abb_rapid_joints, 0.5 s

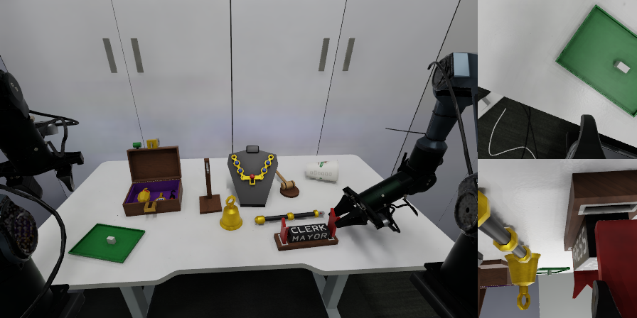R joints -27 143 -56 57 61 6, 253 -255 76, -7 84 -54, -100 -6 2, 29. L joints 22 79 -32 -1 30 1, 229 402 222, 23 10 -97, 38 -92 -1, 49. Camera -175 34 505, 87 -5 -48, -6 -100 0
T_ROB_R: MoveAbsJ [-27.1,143.1,-55.6,57.3,61.1,6.1], vmax, fine, tool0;
T_ROB_R: g_MoveTo 29.2;
T_ROB_L: MoveAbsJ [22.2,78.8,-31.8,-0.8,30.1,0.8], vmax, fine, tool0;
T_ROB_L: g_MoveTo 49.1;

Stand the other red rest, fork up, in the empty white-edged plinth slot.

T_ROB_R: MoveAbsJ [-27.0,142.9,-56.0,57.4,61.8,5.4], vmax, fine, tool0;
T_ROB_R: g_MoveTo 0.0;
T_ROB_L: g_MoveTo 49.5;
